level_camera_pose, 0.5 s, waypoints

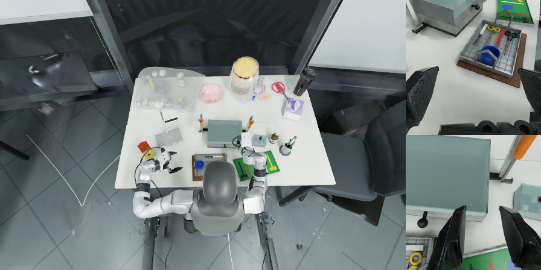R 205 1039 522, -2 61 79, 100 -3 5, 34. L -138 1045 414, 83 42 38, 41 0 -91, 84. Camera 1160, -1 88 48, 100 1 0
R551760380498561579600497505034 L466761354583542538541500409084

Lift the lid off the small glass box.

R576763388508560579600500490034 L466761354583542537541500409085
